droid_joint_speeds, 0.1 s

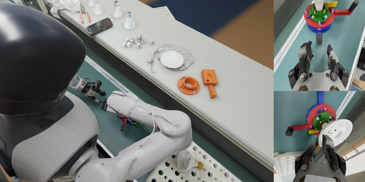R joints 14 -71 -29 -116 -33 -7 62, 327 -5 170, 30 13 -94, 84 43 33, 12. L joints 104 -33 -73 -109 65 -34 -4, 289 190 107, 35 -74 -57, -90 -43 0, 47. Camera 64 -334 1065, 38 35 -85, 68 -74 0

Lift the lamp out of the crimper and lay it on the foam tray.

[0.04, 0.02, 0.04, -0.02, 0.05, -0.04, 0.02, 1.00, 0.00, 0.00, 0.00, 0.00, 0.00, 0.00, 0.00, 0.61]
